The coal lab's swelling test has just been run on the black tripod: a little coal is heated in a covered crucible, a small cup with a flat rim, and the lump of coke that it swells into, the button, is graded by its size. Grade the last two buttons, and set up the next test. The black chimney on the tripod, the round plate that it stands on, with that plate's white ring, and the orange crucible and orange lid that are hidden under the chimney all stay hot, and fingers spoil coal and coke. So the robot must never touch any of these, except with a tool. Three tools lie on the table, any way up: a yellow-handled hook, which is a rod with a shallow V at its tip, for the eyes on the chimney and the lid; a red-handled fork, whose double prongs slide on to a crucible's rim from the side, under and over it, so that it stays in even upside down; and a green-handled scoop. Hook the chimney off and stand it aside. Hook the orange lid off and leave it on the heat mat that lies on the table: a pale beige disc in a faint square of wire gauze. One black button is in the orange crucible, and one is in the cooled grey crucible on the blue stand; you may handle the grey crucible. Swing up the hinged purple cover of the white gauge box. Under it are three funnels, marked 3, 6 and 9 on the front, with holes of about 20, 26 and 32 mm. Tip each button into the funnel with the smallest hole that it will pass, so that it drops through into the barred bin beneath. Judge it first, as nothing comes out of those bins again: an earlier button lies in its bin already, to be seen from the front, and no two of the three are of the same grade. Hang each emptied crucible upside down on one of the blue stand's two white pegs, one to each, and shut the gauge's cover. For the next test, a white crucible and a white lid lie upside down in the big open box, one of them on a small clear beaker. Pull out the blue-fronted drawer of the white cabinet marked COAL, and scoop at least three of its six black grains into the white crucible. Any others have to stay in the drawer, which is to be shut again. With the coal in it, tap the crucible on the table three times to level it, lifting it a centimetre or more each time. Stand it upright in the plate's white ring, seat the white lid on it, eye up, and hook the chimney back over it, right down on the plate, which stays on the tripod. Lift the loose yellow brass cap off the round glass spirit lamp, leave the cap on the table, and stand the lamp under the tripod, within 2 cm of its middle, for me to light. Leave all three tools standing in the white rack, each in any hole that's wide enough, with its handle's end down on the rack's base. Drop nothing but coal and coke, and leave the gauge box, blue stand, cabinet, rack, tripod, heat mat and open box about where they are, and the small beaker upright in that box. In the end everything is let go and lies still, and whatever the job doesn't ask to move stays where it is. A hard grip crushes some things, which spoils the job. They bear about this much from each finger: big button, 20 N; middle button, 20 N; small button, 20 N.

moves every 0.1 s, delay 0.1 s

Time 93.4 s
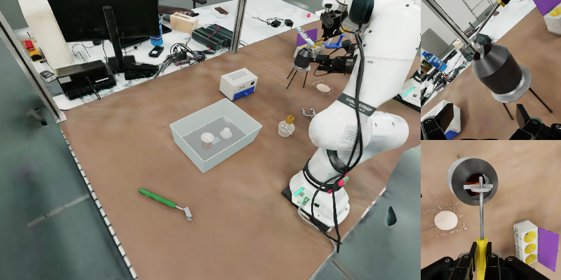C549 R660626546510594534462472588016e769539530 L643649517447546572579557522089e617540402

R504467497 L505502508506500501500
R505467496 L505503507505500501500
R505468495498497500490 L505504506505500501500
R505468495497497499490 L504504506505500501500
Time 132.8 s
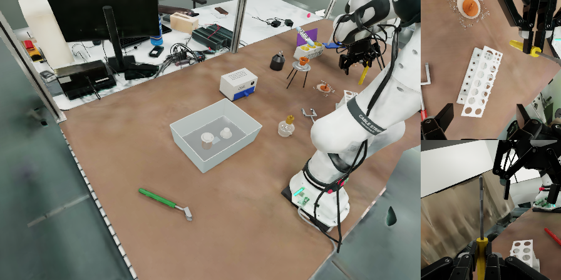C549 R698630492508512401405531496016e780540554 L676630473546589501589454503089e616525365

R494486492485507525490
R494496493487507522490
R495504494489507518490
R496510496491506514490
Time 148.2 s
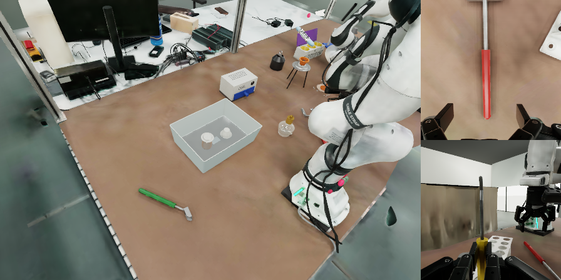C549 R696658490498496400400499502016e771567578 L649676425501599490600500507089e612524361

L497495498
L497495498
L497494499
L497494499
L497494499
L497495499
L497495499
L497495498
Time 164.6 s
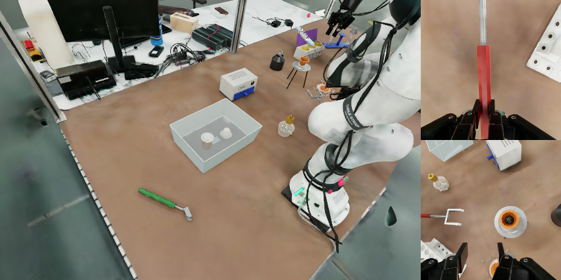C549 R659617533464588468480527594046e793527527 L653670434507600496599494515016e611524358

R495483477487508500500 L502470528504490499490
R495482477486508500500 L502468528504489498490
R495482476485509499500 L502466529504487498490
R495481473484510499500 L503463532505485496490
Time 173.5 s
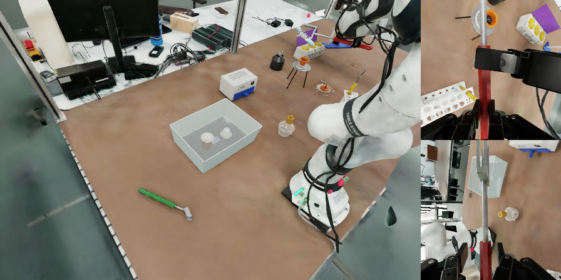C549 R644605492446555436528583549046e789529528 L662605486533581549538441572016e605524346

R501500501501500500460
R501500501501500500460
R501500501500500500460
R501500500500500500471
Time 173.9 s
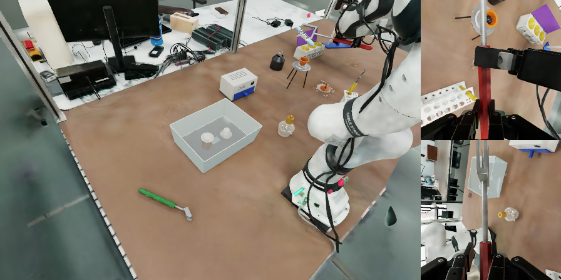C549 R644605492446556437528583549023e789529528 L662605486533581549538441572016e605524346

R501499499500500500483
R501499499500500500483
R501499499500500500483
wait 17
L499500500500500500522
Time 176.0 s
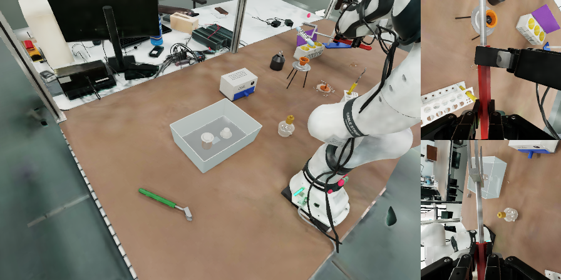C549 R644605492446556437528582549017e789529528 L662605486533581549538441572016e605524346

L499500500500500500522
L500500500500500500522
L499500500500500500513
R500500505
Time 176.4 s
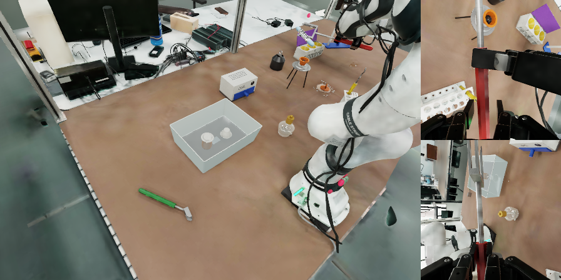C549 R644605491447556436527582549017e789529528 L663605486533581549538441572038e605524346

R500501506
R500502506
R500502506
R500502506
R500502506
R500502505
R500502504
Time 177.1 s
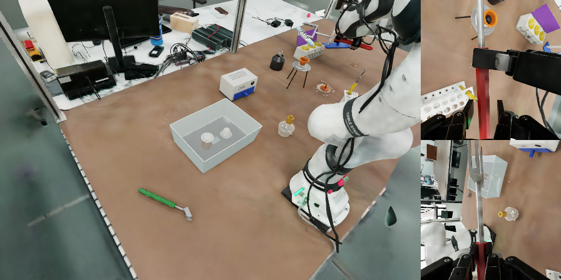C549 R644604491446556437528582549017e789529527 L662605486533581549538441572038e605524346

R501501502
hold
L495489493
L491478486
L481471484500503498500
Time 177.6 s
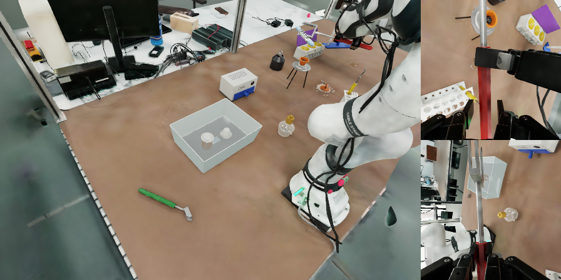C549 R644604492446556437528582549017e789529527 L662605486533581549538441572038e605525346

L471467483499506496500
R511509509496497501490 L466479492499509494500
R521516517493494503490 L469493502498512491500
R529524525491492505490 L477506510498513489500
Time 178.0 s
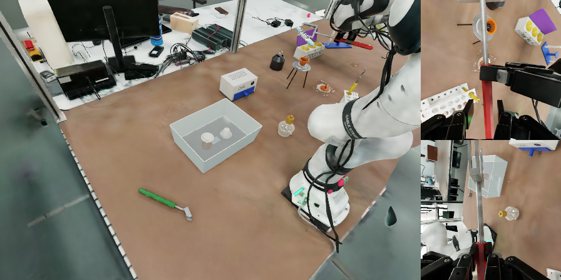C549 R645605492447554435528584547017e789529528 L653599485536580547540441570038e601525342

R524521523494493505490 L489509510498511490500
R525521523494493505490 L493512516498511490500
R527521519493492505490 L494514521498512490500
R530523519491491506490 L491516526498513489500
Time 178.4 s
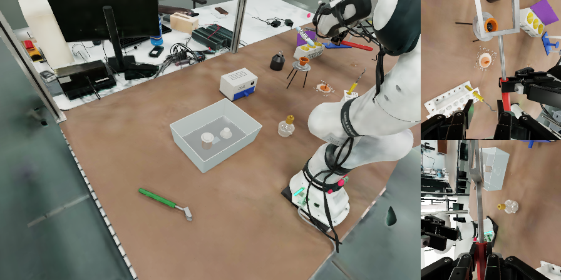C549 R654612500450546426521589541017e790529531 L644603488549577540543439566038e597525347

R524520516492493505490 L492512524499510491500
R523521517492493505490 L492512526499510491500
R523522517491492505490 L493513527499511490500
R526525518489490506490 L491515528499512489500
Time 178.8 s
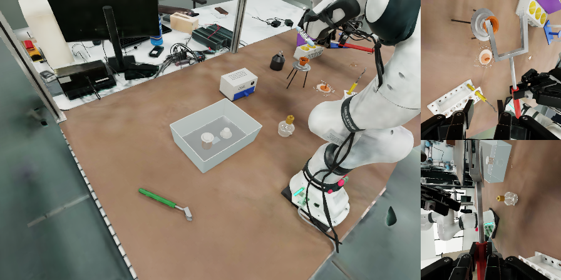C549 R662616506453539421516592536017e791529534 L639609492557575534544437564038e598525356

R521522515491491505490 L493512526500510491500
R523526517491490504490 L492513528500510491500
R525528518491489504490 L494514530500511490500
R530530519491488504490 L491517532500512489500
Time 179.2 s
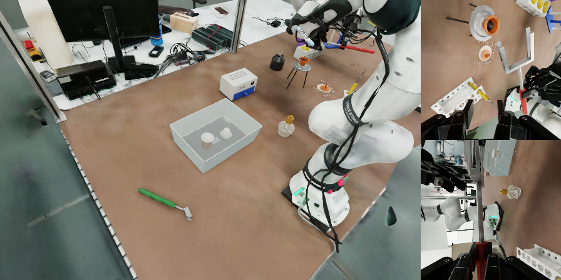C549 R670622513457529414510596527017e790532543 L634615498568569525546434560038e603526371

R523525515492490503490 L491514529501509491500
R524526516492490503490 L489518531501509491500
R526527517492489503490 L490519531501510490500
R529528520491487503490 L489520532501512488500
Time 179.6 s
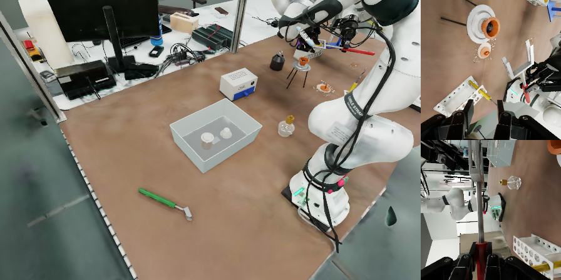C549 R678628519462522410508597521017e789535552 L631620503574565518546432557038e607529384

R522523517492489503490 L490516529501509490500
R521525518492490503490 L490519531501509490500
R523527519491489503490 L491520532501510489500
R528530520491488503490 L491521533502512488500
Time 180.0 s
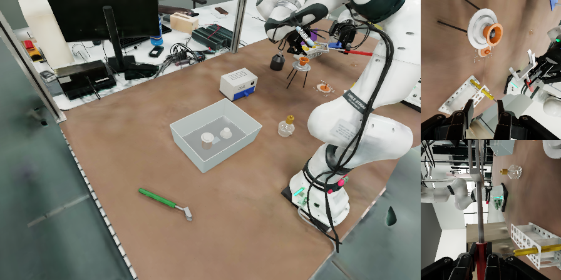C549 R686633525469516406506599514017e788540562 L626627508580559509546429554038e610538400

R522526516492490503490 L493518529502510489500
R523528518492490502490 L497512523502506492500
R525529519492489502490 L503503517502503494500
R528531520492488502490 L507494512502502495500
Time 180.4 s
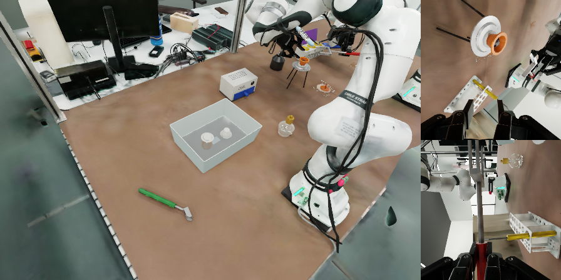C549 R694639531476508403505600507017e787547571 L622634514584555502546427551038e608548413

R522527516493490502490 L508488508503501495500
R509529511494492502490 L507488507503500495500
R498530506495492502490 L506490505502500495500
R495526501497493502490 L506491505502499494500
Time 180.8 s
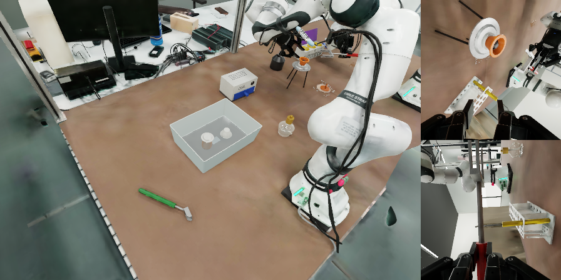C549 R700644538482502402505600501017e786555578 L623634515584555501547427549038e608549414

R490525498498494502490 L506492504502499494500
R489524495499494501490 L506492505502499494500
R489523493500494500490 L506492505502499494500
R492521493501494500490 L506492505502499494500
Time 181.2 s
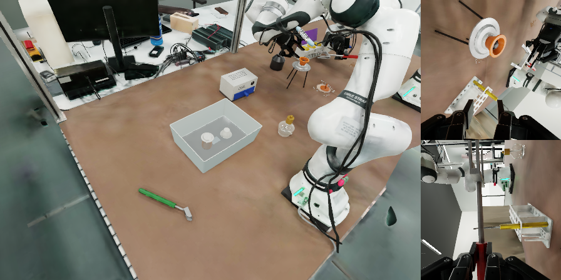C549 R697647539483499402503600498017e784561582 L623634515584555501547427549038e608549414

R494521493501495499490 L506492505502499494500
R494521493501495499490 L506492504502499494500
R494521494501496499490 L505493503502500496500
R493522494501496499490 L503496502501500497500
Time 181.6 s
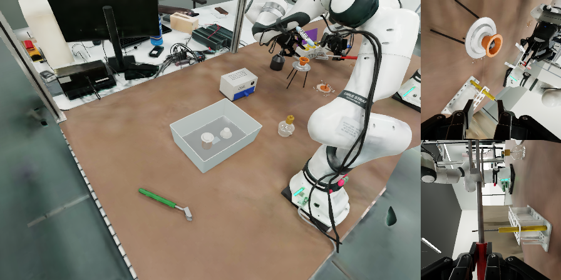C549 R694648538484499401502600498017e782563582 L623633516585553502545426549038e608549414

R492523493501496498490 L502497502
R494522493501496498490 L502497502
R496521493501496498490 L502497502
R498520493501496498490 L502497502
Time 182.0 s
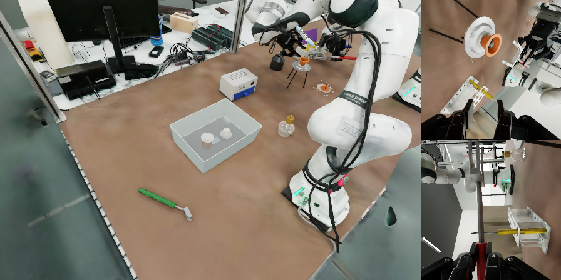C549 R692649538484498401502600498017e781565583 L623633516585552502544425549038e607549414

R499519493502496498490 L502497502
R500519493502496498490 L502498502
R500519493502496498490 L501499501
R500519493502496498490
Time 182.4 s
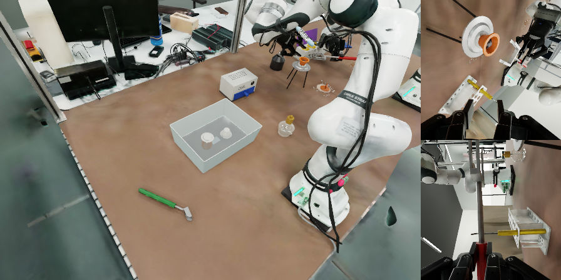C549 R692649539484498401502600497017e780565583 L624632516586551502543424549038e607549414

R500519493502496498490
R500519493502496498490
R501519492502496498490
R499516493501497498490
R499512495
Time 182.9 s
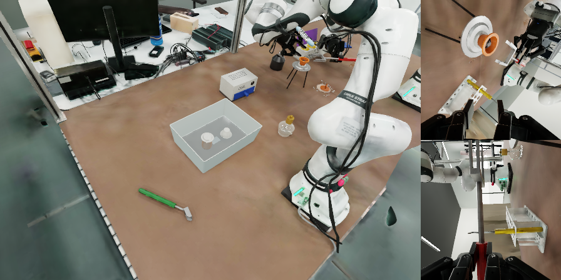C549 R692651538486499401503600499017e780566583 L624632516586550502543424549038e607549414

R499508498
R500506500
R500505500
R501504499
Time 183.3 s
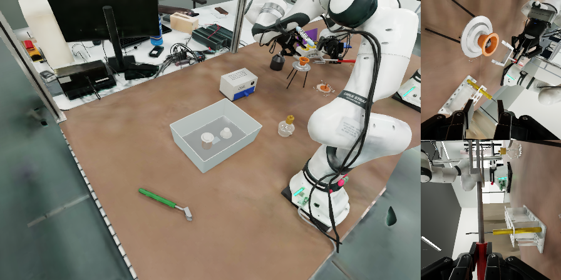C549 R692653537486499401503600498017e779568584 L624632516586550502543424549038e607549414

R501504498
R501504498
R500504498
R500504498
R500503498
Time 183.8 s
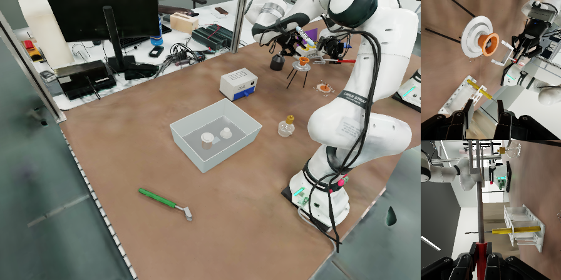C549 R692653537487499401504600499017e779568584 L624632516586551502543424549038e607550415

R499502499
R499502499
R499502499
R500502499
R500502499
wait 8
R497500501
R495500502
R493501502499500501490
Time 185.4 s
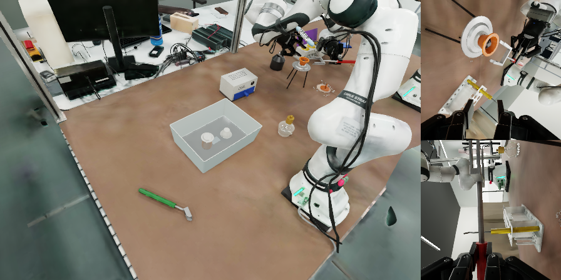C549 R692654537487500401504600499017e778569584 L624632516586551502543424549038e607550415

R492501503
R492502503
R492501503498501501490
R495500503
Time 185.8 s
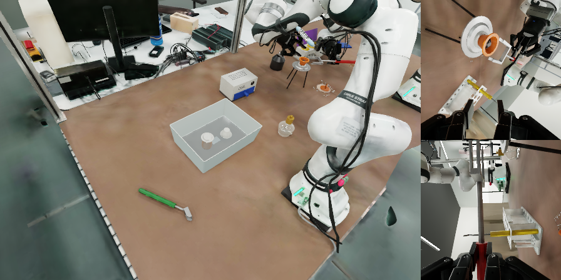C549 R689655538487500401503600499017e778570584 L624632516586551502543424549038e607550415

R497499502
R499498501
R499497500
R500497500
